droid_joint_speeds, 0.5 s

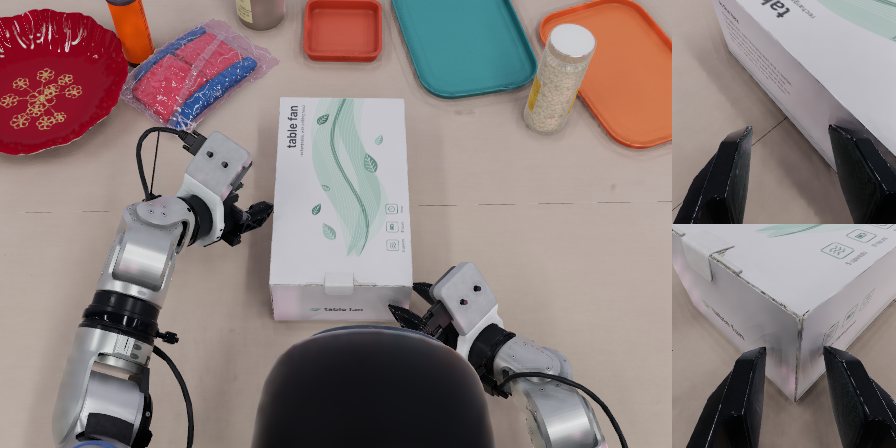R joints -16 -26 11 -14 16 32 31, 317 -52 53, 62 70 -35, 75 -67 0, 32. L joints -50 31 -11 24 -14 45 -35, 428 128 72, 66 -46 -60, -58 -82 -1, 44. Camera -60 14 815, 52 2 -85, 5 -100 1

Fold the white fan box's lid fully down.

[0.23, 0.61, 0.44, -0.38, -0.37, 0.38, -0.96, 0.61, -0.47, -0.16, -0.08, 0.99, 0.14, -0.51, -0.13, 0.45]
